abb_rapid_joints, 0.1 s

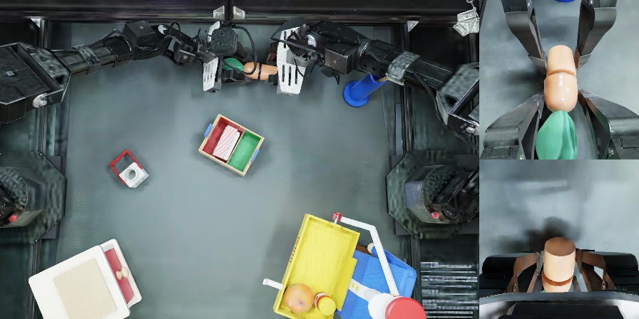R joints -43 23 12 15 44 132, 290 -100 24, 2 27 -96, -100 8 0, 35. L joints 45 40 2 89 -43 -59, 297 -50 22, -10 -87 -49, -99 10 2, 37. Camera -7 3 835, 11 -4 -99, -1 -100 4
T_ROB_R: MoveAbsJ [-43.5,22.6,11.8,14.8,43.8,132.0], vmax, fine, tool0;
T_ROB_R: g_MoveTo 35.0;
T_ROB_L: MoveAbsJ [44.5,40.1,1.5,88.7,-42.9,-59.3], vmax, fine, tool0;
T_ROB_L: g_MoveTo 37.2;

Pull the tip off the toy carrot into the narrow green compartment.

T_ROB_R: MoveAbsJ [-45.7,20.9,13.9,14.5,44.1,130.2], vmax, fine, tool0;
T_ROB_R: g_MoveTo 19.7;
T_ROB_L: MoveAbsJ [45.4,40.2,1.6,89.1,-42.6,-59.1], vmax, fine, tool0;
T_ROB_L: g_MoveTo 19.7;
